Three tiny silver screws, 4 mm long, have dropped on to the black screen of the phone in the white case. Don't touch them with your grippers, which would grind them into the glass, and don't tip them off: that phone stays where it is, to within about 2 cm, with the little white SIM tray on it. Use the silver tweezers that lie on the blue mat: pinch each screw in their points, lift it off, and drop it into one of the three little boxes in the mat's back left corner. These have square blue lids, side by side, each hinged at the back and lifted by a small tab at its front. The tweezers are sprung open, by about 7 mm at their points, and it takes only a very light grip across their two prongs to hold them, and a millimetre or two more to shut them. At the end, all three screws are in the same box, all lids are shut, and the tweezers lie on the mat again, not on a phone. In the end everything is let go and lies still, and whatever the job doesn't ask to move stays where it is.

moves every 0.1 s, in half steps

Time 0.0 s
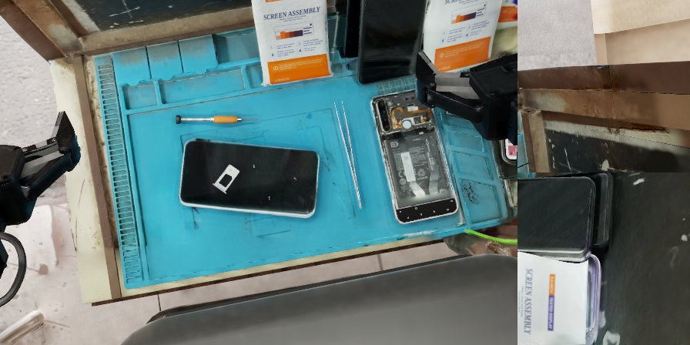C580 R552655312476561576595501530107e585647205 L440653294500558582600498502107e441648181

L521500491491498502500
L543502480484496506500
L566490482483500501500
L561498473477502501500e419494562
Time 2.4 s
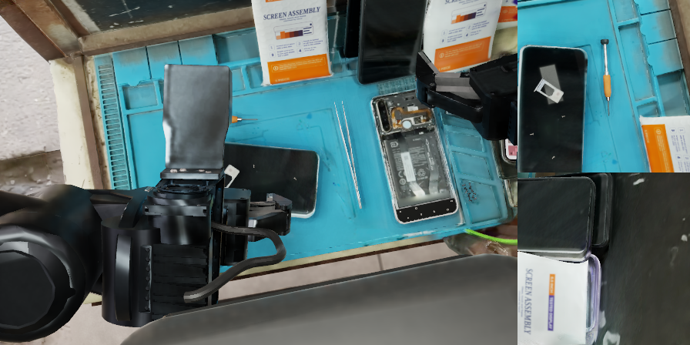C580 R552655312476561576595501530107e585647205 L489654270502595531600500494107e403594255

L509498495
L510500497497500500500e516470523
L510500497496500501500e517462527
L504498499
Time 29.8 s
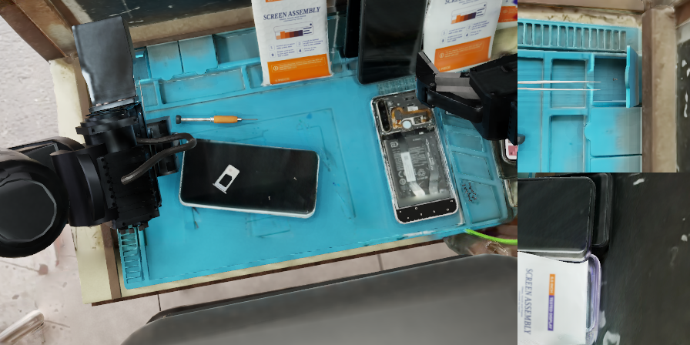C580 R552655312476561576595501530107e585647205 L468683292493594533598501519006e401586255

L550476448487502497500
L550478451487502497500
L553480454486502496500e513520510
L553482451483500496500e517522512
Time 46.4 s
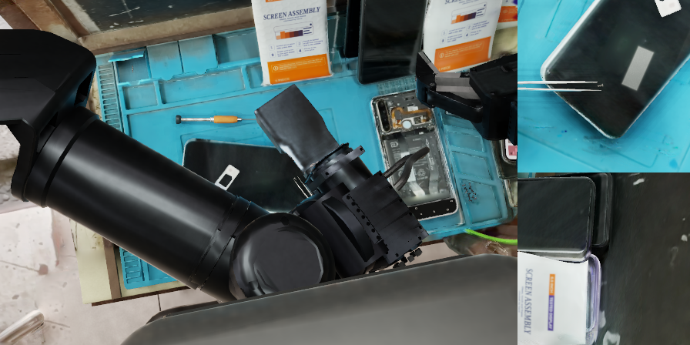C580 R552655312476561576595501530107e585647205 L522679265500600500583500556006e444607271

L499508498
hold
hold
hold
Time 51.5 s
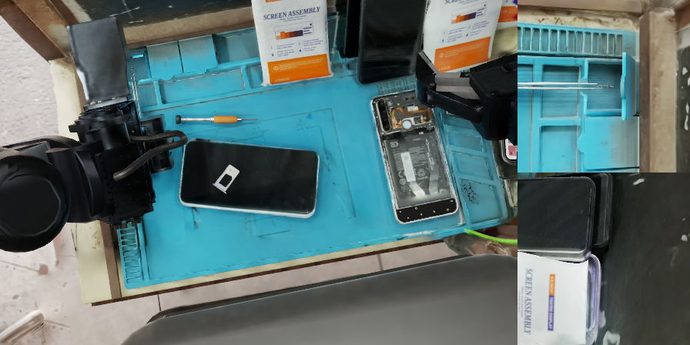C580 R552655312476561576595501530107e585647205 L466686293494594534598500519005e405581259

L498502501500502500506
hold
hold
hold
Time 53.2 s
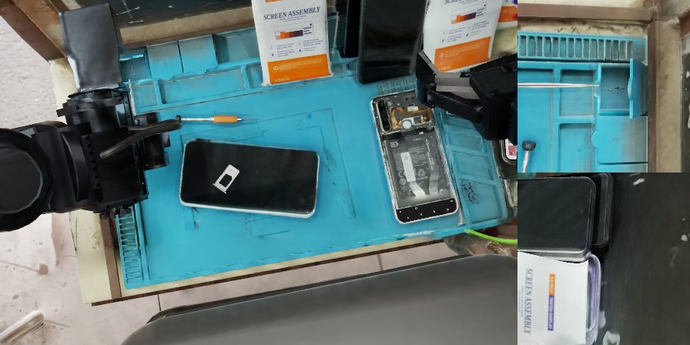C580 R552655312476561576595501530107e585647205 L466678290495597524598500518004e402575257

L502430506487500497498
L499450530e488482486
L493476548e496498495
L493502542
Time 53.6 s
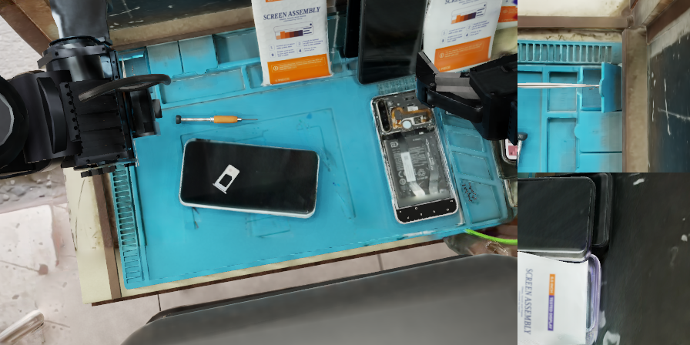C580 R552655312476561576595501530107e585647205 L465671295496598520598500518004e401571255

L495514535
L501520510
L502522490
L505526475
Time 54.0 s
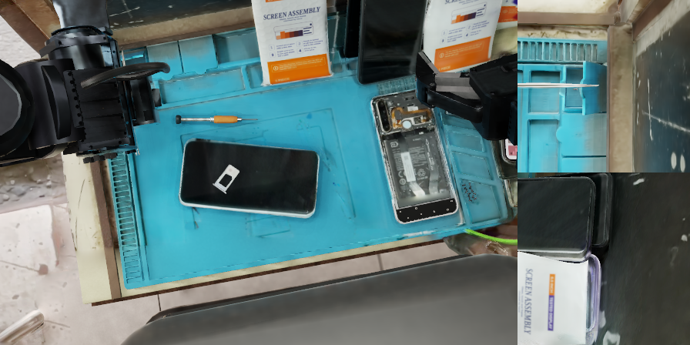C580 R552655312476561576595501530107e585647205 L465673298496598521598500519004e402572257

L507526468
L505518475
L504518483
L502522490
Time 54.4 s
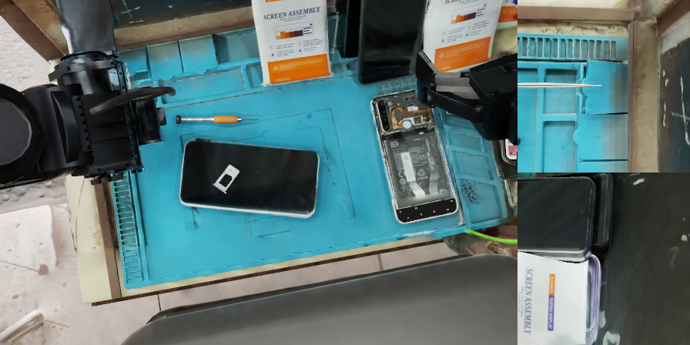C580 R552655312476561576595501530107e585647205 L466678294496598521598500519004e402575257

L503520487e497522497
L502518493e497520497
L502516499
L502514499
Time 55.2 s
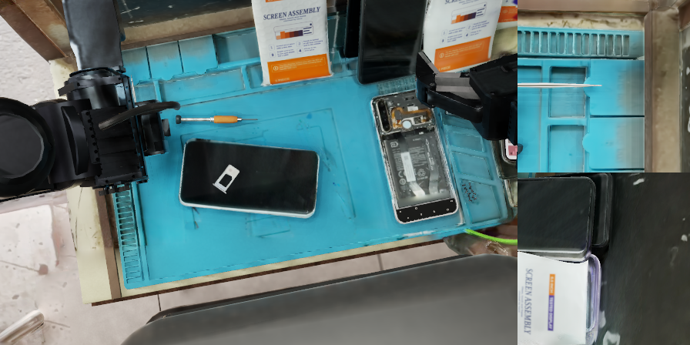C580 R552655312476561576595501530107e585647205 L466683293496598520598500518004e402579257

L500510500
L502506499
hold
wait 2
L506494476503500500498
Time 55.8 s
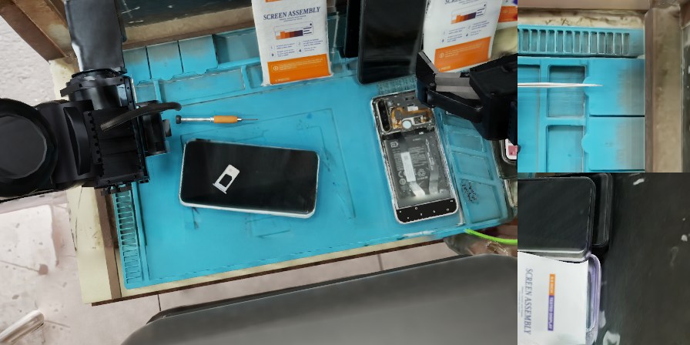C580 R552655312476561576595501530107e585647205 L466684292496598521598500519004e402580257

L512486461508500501498
L514486454506502501498
L512500464503500500498
L508510475503500500498
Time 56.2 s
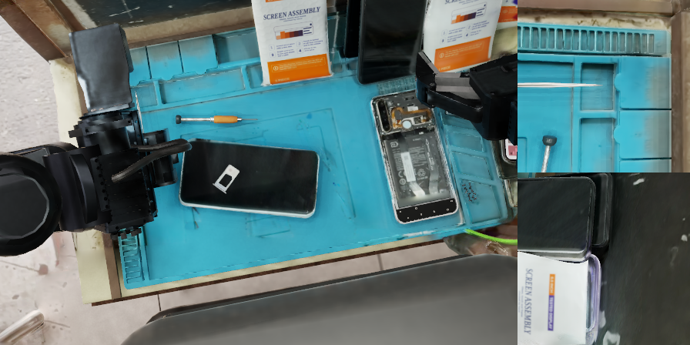C580 R552655312476561576595501530107e585647205 L468682286495596526598500519004e401582256

L506516476
L505514481503500500498e498522494
L506510485e498520494
L504508483
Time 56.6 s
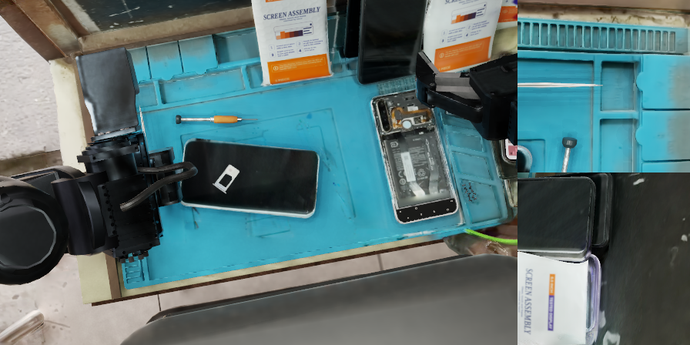C580 R552655312476561576595501530107e585647205 L469685282495596527598500519004e401585255

L505506491
L505506491
L502506490501500502498
L502504493
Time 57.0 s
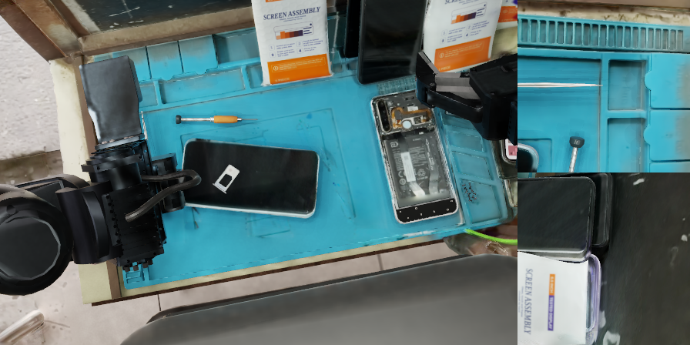C580 R552655312476561576595501530107e585647205 L469686281494596528598500519004e401587255

L502504496
hold
hold
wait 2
L502500499502502499532
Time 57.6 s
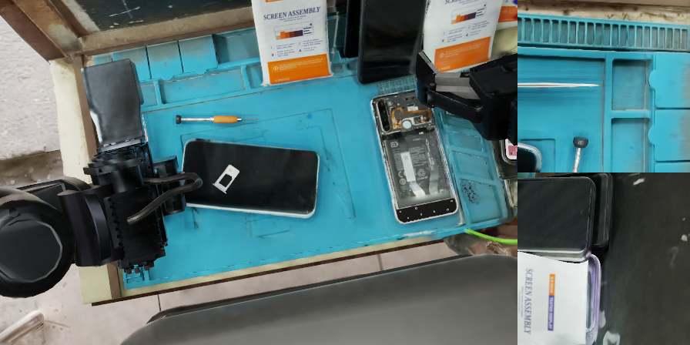C580 R552655312476561576595501530107e585647205 L470686281494596528598500518007e402587255

L502500499502502499532
L499490498500500500524
L500480500500500500507
L501450492
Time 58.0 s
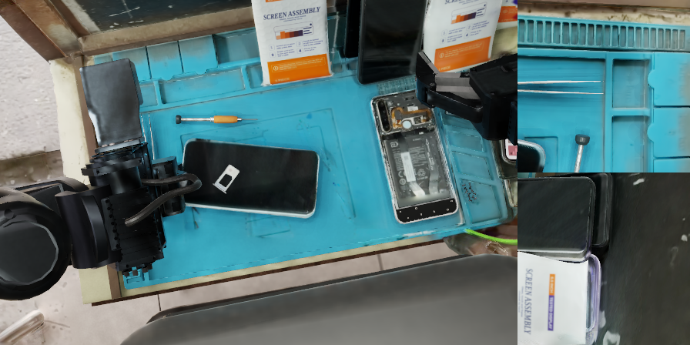C580 R552655312476561576595501530107e585647205 L469683280494596528598501518034e401585254

L504422483
L508404472
L511400463e470472467
L508438475e481488477
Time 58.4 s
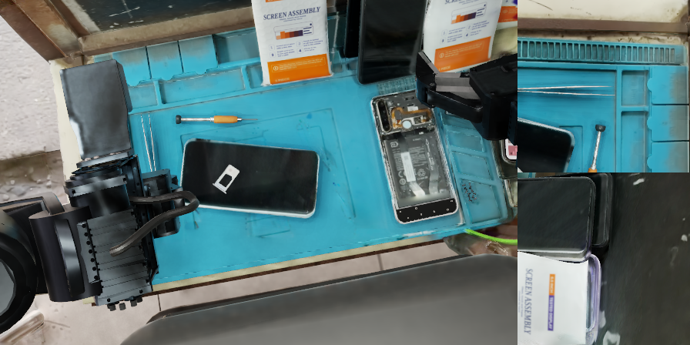C580 R552655312476561576595501530107e585647205 L470667274494596528598501518034e396580250

L506478495
hold
hold
hold
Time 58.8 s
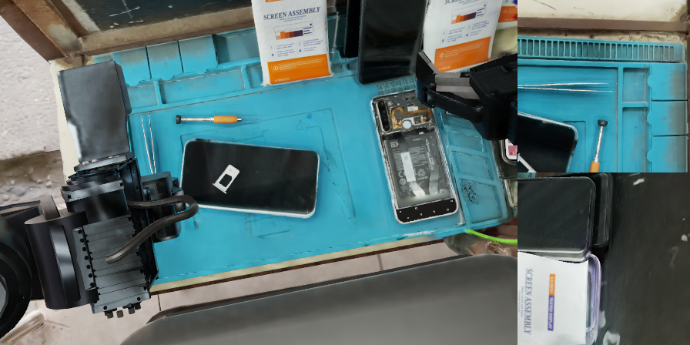C580 R552655312476561576595501530107e585647205 L471665273495596528598500518034e395579249

hold
hold
hold
hold
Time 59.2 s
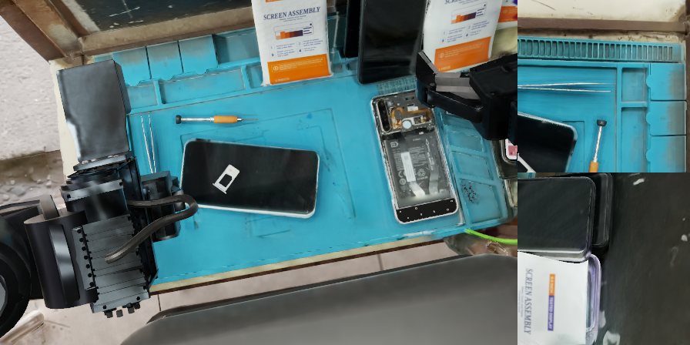C580 R552655312476561576595501530107e585647205 L471665273495596529598500518034e395579249

hold
hold
hold
hold
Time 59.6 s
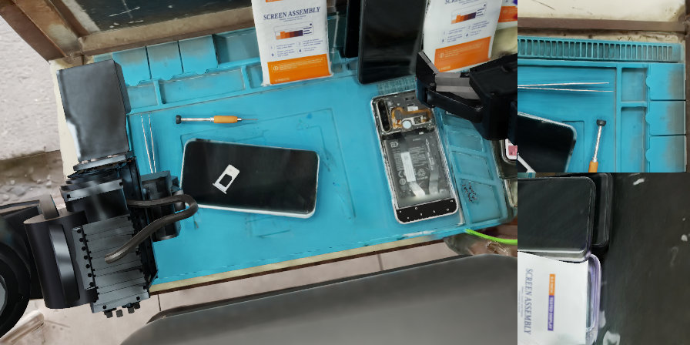C580 R552655312476561576595501530107e585647205 L471665273495596529598500518034e395579249

done
